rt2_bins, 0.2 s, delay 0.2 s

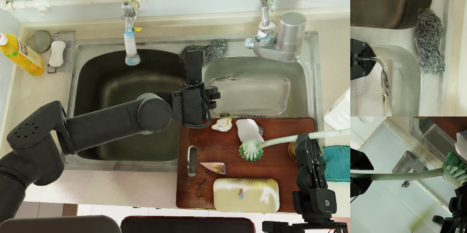R 315 -350 417, 100 6 -6, 1 67 74, 13. L 501 -131 212, 47 -14 -87, -2 -99 14, 2. Camera 154 -200 1186, 26 17 -95, 5 -99 -16

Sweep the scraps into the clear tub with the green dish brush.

0 128 128 128 128 128 128 255 128 128 128 128 128 128 255
